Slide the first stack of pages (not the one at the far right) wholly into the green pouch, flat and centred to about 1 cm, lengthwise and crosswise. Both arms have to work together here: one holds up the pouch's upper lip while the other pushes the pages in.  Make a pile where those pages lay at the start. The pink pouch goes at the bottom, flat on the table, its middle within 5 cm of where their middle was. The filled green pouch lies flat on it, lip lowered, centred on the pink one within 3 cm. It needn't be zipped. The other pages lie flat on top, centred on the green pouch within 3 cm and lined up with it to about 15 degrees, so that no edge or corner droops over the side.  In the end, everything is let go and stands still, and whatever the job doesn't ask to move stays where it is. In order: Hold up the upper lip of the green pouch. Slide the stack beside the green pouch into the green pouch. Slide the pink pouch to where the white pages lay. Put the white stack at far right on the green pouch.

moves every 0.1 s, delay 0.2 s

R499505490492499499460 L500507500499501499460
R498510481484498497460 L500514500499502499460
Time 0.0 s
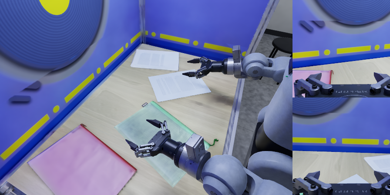C545 R547630432411528535537500593102e699605372 L493626341426524563565500576102e616603232

R497509479482498497460 L500518499498502498460
R497507480482498498460e498502508 L499519499498502498460e488498491
R497508479482498498467e500501513 L499517499498502499470e487498490
R497510478483497496480 L500519499498502499483
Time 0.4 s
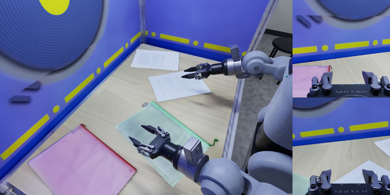C545 R546635423411540523535524591048e697606371 L493631341429527565567500574047e614603230

R497510478482497497493 L500519500498502498495
R497508481482499498500e496503512 L500518501498503498500
R498510481482499497500e498502517 L500518500498503498500
R498513478483497496500 L500518500498502498500
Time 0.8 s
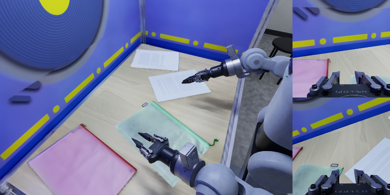C545 R545640413413548508533546582028e695608375 L493638340431530566570501572030e611602228

R497512479482497496500 L500518500499502498500
R497511481482498497500e499499530 L500518500499502498500
R498513481483498496500 L500519499498502498500
R499515478483497496500 L500518501498503498500
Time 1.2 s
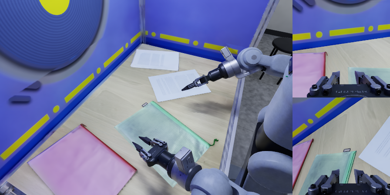C545 R545644404415552493533564570028e694609380 L493645340434533567571500570030e609603227

R498513478482497497500e498497529 L500518501498503499500
R499515480482498496500e497496530 L500518500498502499500
R498517482483498495500 L501519500498502498500
R497517482483497496500 L500517500498502498500
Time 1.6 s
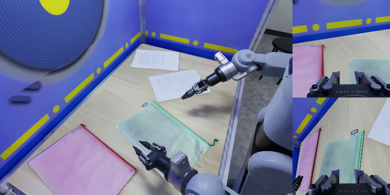C545 R544648395418551475534579551028e693608391 L493652340437536569574501567030e606603227

R494517488490499498500e493498524 L499516499498502498500
R495519494e496496524 L500515500
R496516492 L500512500499502499500
R496513495 L501510500
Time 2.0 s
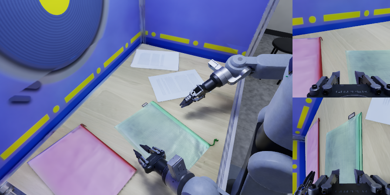C545 R542655388420549465536586536028e691608400 L493659340440540569576501565030e603604227

R496509497e496495520 L499507500
R496507499e496492527 L500507500499501499500
R498509498 L500505501
R497508498 L500505500
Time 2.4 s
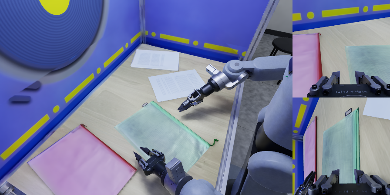C545 R540659387420549465537586536028e689607405 L493662340442541570577500564030e602605227

R497507498e495494519 L501505500
R497506499e495491524 L500505501499501499500
R500505499 L500503501
hold
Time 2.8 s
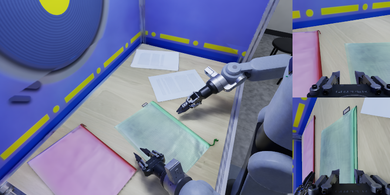C545 R539661386420549465536586536028e688605410 L493664340442542570577500564030e601605227

hold
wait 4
R497503499 L501507501
R494506498 L502515502
R492507497e490501509 L502516501
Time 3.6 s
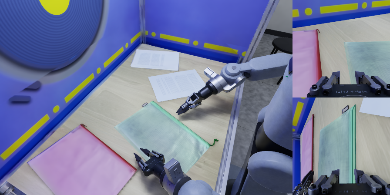C545 R539663386421549464537586536028e687604413 L493664340443543570578500563030e601605227

R492507497e490500512 L501513500
R494507497 L500508500
R495506496 L501508498
R494505496 L502507498
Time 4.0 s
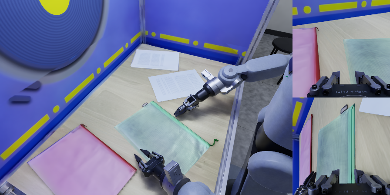C545 R536665385421549464537586536028e684605416 L493668341443541571578500563030e600606229

R493505496e491501506 L503507497
R489502495e488502507 L503507497
R488501493 L503507497
R491493494501501500500 L503507497
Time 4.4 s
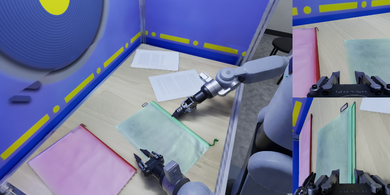C545 R533667383420549464536586536028e681606416 L493668341443541571578500563030e600606229

R495484494500503500500 L503507497
R495477494497503503486 L503507497
R494474493495502506486 L503508497
R495477495494501507490 L503508497
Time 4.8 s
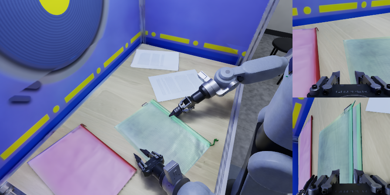C545 R530664382420549467537586536026e679607416 L493668341442541571578501563030e600606229

R494477494492500509500 L503509497
R496487497494500507485 L501496491499499499500
R499497499496500503486 L499482485
R500500500497500502493 L497472484501500501500
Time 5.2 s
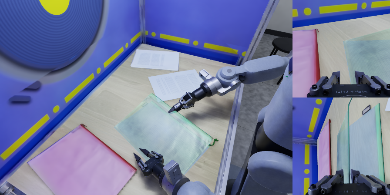C545 R528654380414536463527593526007e681607415 L493667340442541570577500563030e600605228

R499499501497501503500 L487466485504499505500
R500500500497501503500 L482472480505498505500
R500500500497500503500 L480476478506498505500
R500496500e500498504 L481479479505498505500
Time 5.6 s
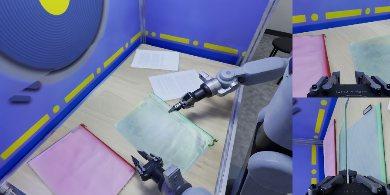C545 R527653380413531462524595522005e681608414 L489657333440537571576500564030e602602224

R499493500 L484484481504498504500
R499490499 L487485485503498504500
R499491498 L489488487502499503500
R499493500 L492490490503499502500
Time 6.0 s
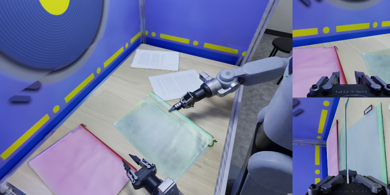C545 R527652380412529462522595521005e681607415 L483651327437530572575500566030e602600222

R499494500 L492492492502499502500
R500493500 L497496496
R500492500 L498496498
R499491500 L499496499
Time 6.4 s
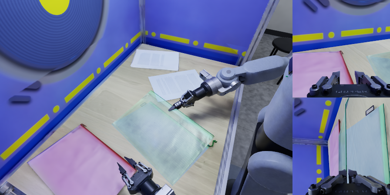C545 R527649379412529461522595521005e681607415 L480648323435527571574500567030e602599222

R499491500 L499496500
R499491500 L499497500
R500493501 L499497500
R500496500 L499497500
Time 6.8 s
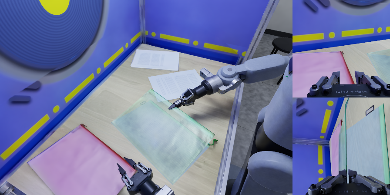C545 R527646379412529461522595521005e681606416 L480648323435527571574500567030e602599221

L500498500
hold
hold
hold
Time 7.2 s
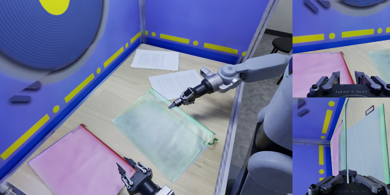C545 R527646379412529462522595521005e681607415 L480648323435526572574500567030e602599221

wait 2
R489500512501507499496
R479501523501515499496
R483498517500512500496
R484499516499511500496
R478500524500515500496
R483500517500511500496
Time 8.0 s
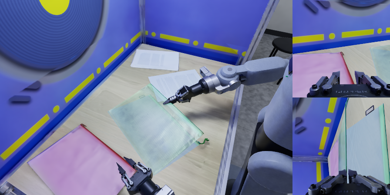C545 R520646388407530479527595517005e679611410 L480648323435526572574500567030e603599221

R482499517500511500496
R478500526501515500496
R482498517500511500496e485514478
R482499517499512500496e482514476
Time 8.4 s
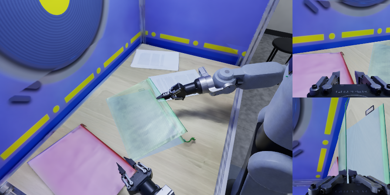C545 R512646398405531498530594512005e674616402 L480648323435526572574500567030e603599221

R477500525499516501496
R483500515500511501496
R482501514500510500496
R478502521500514499496
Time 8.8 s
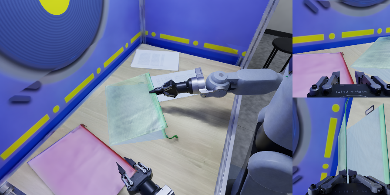C545 R505646405406530515531595507005e666621393 L480648323435526572574500567030e603599221

R478499517499511500496
R479505514499511501496e471506500
R477511520500514500496e465505502
R476518515501512500496
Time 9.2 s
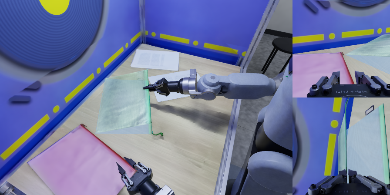C545 R498646413410531530533595501005e657625388 L480648323435526572574500567030e603599221

R480522513500510500496
R490518506500505499514e482500505 L507501513499503500500
R496506502500502499510e493498515 L515503526499505500500
R499499500501500500507 L519503534499507499500
